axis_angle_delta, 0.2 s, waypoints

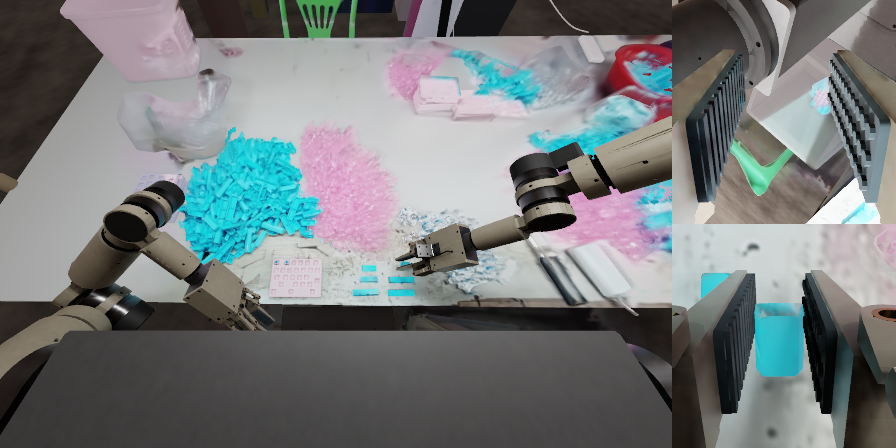R 322 -168 55, 0 48 -88, 100 1 0, 17. L 171 154 101, -45 -49 -75, 78 20 -59, 30. Base. Head 0 66. Camera 172 2 640, 41 1 -91, 0 -100 -1

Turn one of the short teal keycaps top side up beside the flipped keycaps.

right position: 0.0 0.0 0.0; rotation: 0.16 0.26 0.95 0.1; gripper: 1.1
left position: 0.7 3.2 -1.7; rotation: 0.93 0.03 0.36 12.8; gripper: 3.1
